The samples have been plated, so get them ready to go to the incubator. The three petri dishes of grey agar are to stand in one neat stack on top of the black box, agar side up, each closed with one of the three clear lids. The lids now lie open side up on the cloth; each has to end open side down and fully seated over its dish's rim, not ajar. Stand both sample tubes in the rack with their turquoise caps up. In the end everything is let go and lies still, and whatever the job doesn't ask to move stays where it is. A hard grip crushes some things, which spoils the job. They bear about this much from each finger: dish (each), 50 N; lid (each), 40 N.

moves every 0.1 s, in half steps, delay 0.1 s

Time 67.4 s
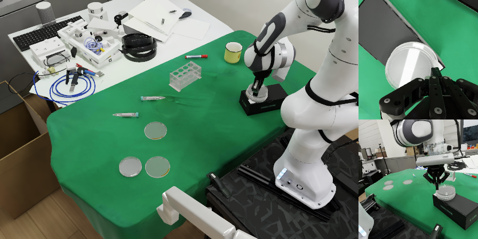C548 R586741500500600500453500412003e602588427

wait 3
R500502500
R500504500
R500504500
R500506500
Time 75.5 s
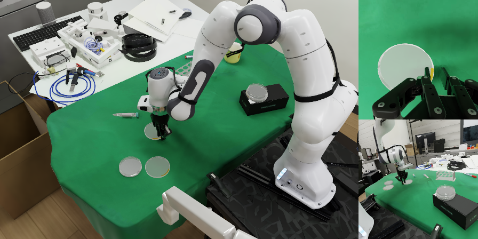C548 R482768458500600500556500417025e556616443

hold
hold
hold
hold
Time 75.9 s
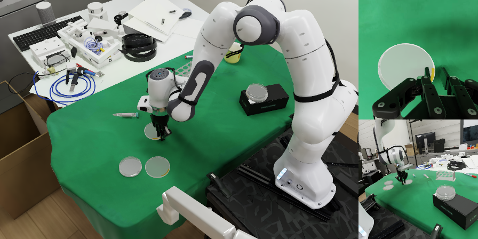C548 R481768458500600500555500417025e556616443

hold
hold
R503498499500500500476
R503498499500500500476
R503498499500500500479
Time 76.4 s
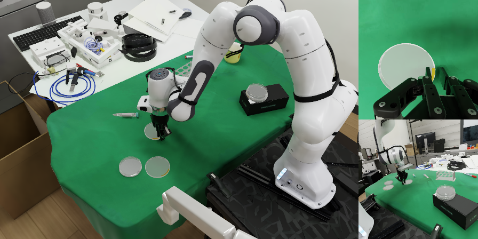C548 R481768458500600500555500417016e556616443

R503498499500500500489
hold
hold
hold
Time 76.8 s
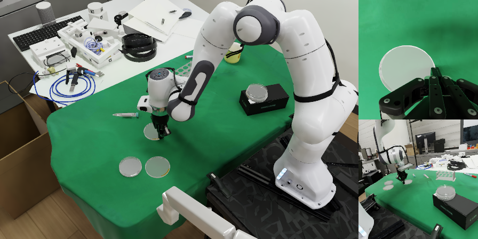C548 R481768458500600500555500417003e556616443

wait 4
R509486503500502500497
R515474505
R535456516500516500497
R552442522498528499497
R570434529498542499497
R585428530496548499497
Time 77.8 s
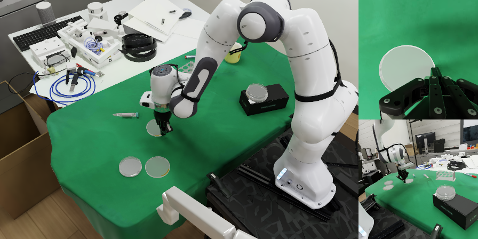C548 R486763462499600501546501411003e560612442

R590430527496552499497
R591434526496552499497
R573448515498542499497
R573452515498540499497
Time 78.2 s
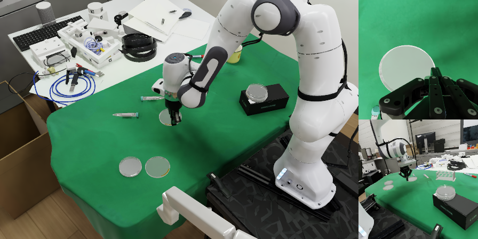C548 R498755469500600501523501403003e568604439

R575454516497542501497
R565460514497536501497
R569458522497540501497
R572456525497544501497
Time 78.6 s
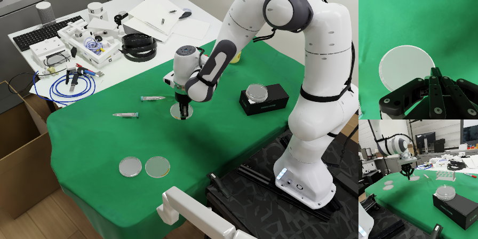C548 R506751472501600501507501400003e574599436

R560462521497538501497
R568462524497538501497
R574460524497542501497
R564466518497536501497
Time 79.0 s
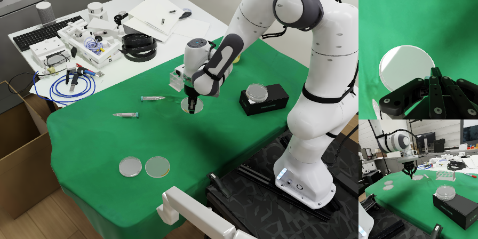C548 R517746477500600501484501401003e580595432

R569464522497540501497
R572462523497542501497
R563466520498536499497
R569464522496538499497
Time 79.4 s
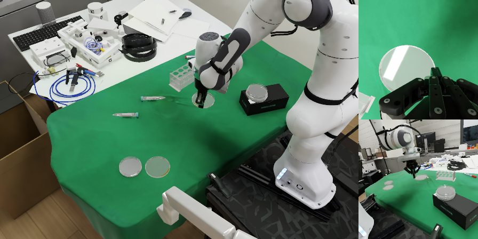C548 R527742482500600501466501406003e585592429

R573464521496542499497
R562468516496538501497
R567468519496540501497
R573468521496542501497
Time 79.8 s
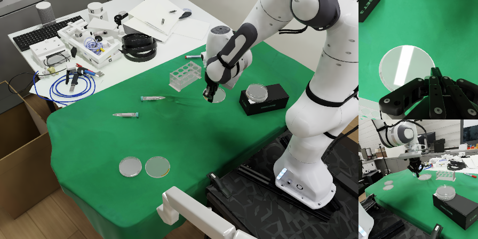C548 R535738487500600502450502413003e589590426

R562472517494536500497
R567472519494538500497
R570474523494542500497
R560478517496536501497
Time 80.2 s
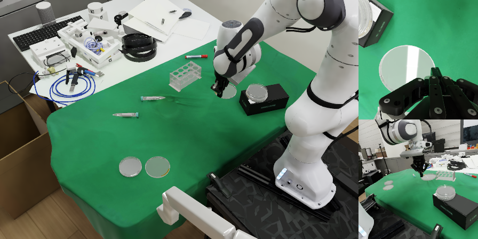C548 R546735492500600502434502425003e593588423

R565480521496538501497
R570480523495542502497
R560482517495536502497
R565488521495538502497
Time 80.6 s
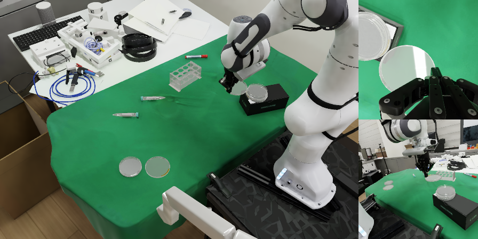C548 R556733497501600502421502439003e596587422

R565492521493540502497
R557496518493536502497
R550504515493532502497
R538510513495528502497
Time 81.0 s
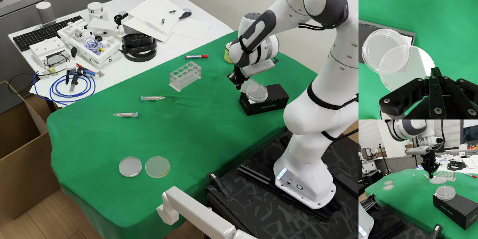C548 R568733501501600502410502456003e598587422

R528516510495526502497
R523520508495522502497
R518522510495518502497
R511518510497514503497
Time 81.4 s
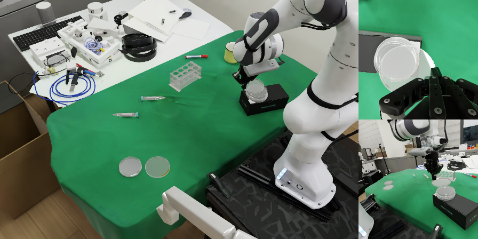C548 R572734502501600501406501466003e599587423

R505520510497508503497
R499522510497506503497
R497524509
R494526511
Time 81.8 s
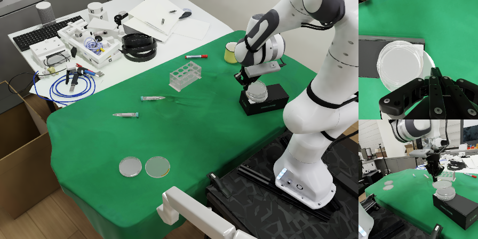C548 R574736502501600500405501469003e599588425

R494524511
R494518511
R493512513
R493508513
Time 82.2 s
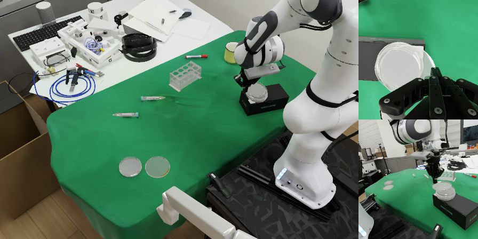C548 R574738502501600500405501469003e598588427

R493506513
R493506513
R493506513
R497506509
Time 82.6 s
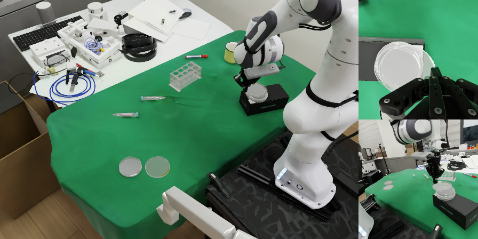C548 R574738503501600500404501471003e598589427

R498504506
hold
hold
R499498497
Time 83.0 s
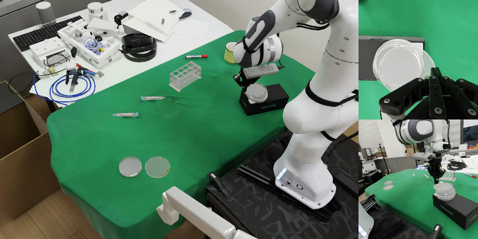C548 R574739504500600499404500471003e597589429

R499496496
R499496496
R499496496
R501496496
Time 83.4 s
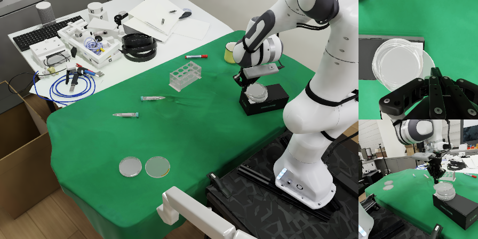C548 R573739504500600499404500470003e597589429

R501496496
R501496496
R501496496
R501496496500502500521
R501496496500502500521
R501498496500502500519
R501498496500500500509
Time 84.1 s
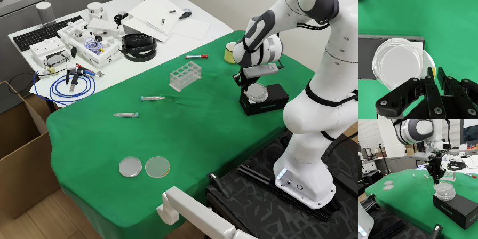C548 R573739504500600499404500471019e597589429

R502500494
R502500494
hold
hold
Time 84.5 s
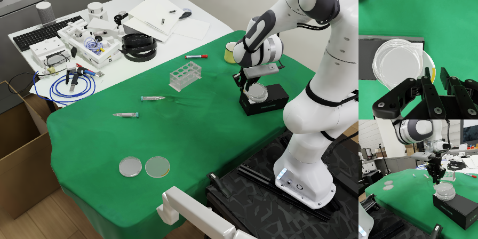C548 R574739504500600499404500471024e598589429

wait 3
R499494502
R499488502
R499472502501500498500
R498460499501500496500
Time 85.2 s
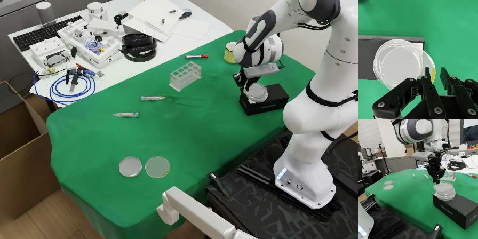C548 R573738504500600500404500471024e598589428

R494462498505500480500
R491468497510500465500
R485478495514502454500
R477486498515502450500
